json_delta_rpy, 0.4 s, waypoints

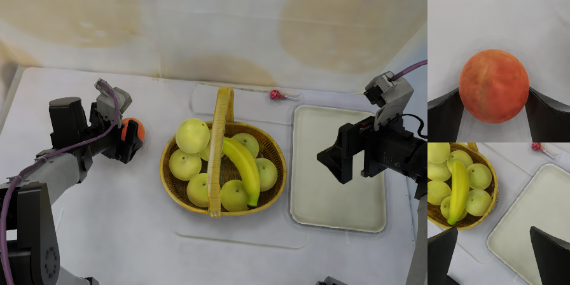R 268 -232 246, 63 51 -58, 50 -84 -20, 86. L 383 190 32, 63 -48 -61, -53 -84 10, 66. Camera 3 4 864, 40 -2 -92, -1 -100 2

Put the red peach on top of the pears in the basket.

{"right": {"grip": 1.00}, "left": {"position": {"x": -1.5, "y": -1.8, "z": 10.6}, "rotation": {"roll": 0.1, "pitch": -0.4, "yaw": -0.5}, "grip": 0.64}}
